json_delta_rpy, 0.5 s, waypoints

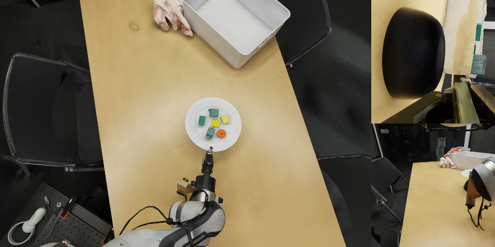R 711 -263 108, 89 38 -25, 22 10 97, 2. Camera 569 -243 1078, 18 12 -98, 54 -84 0

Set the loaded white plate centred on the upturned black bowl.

{"arm": {"position": {"x": 1.3, "y": 2.9, "z": -1.4}, "rotation": {"roll": 0.1, "pitch": 0.6, "yaw": 0.3}, "grip": 0.00}}
